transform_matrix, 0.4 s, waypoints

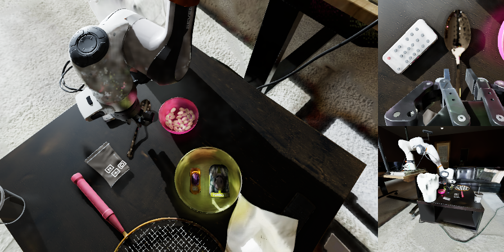R 624 -61 42, -9 -10 -99, -55 84 -3, 30. Camera 731 295 682, -30 -33 -89, -74 67 0
matrix: -0.831 -0.549 -0.092 0.624 -0.541 0.835 -0.099 -0.061 0.131 -0.033 -0.991 0.042; gripper: 0.030

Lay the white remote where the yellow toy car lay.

matrix: -0.961 -0.237 -0.142 0.636 -0.229 0.971 -0.071 -0.083 0.154 -0.035 -0.987 0.085; gripper: 0.070
